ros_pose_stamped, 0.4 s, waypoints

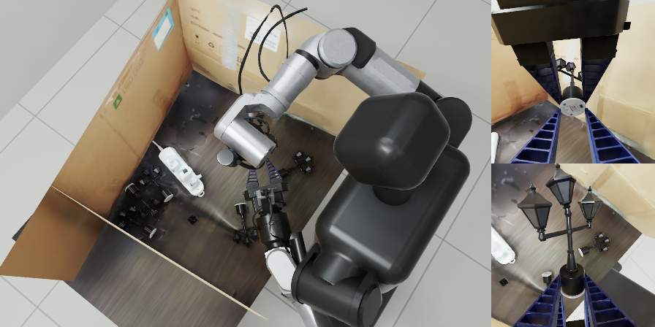R 321 -2 269, 9 -31 -95, -69 -70 16, 33. L 302 14 258, 73 -67 11, -68 -72 10, 35. Camera 130 318 1344, 17 -24 -96, -81 -59 0
right_pose: {position: {x: 0.3213, y: -0.0019, z: 0.2685}, orientation: {x: 0.918, y: -0.363, z: 0.100, w: 0.127}}
right_gripper: {position: 0.0334}
left_pose: {position: {x: 0.3023, y: 0.0138, z: 0.2576}, orientation: {x: 0.634, y: -0.212, z: 0.679, w: 0.305}}
left_gripper: {position: 0.0353}

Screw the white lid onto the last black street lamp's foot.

right_pose: {position: {x: 0.3214, y: -0.0025, z: 0.2680}, orientation: {x: 0.918, y: -0.361, z: 0.102, w: 0.131}}
right_gripper: {position: 0.0000}
left_pose: {position: {x: 0.3015, y: 0.0130, z: 0.2579}, orientation: {x: 0.625, y: -0.240, z: 0.699, w: 0.251}}
left_gripper: {position: 0.0248}
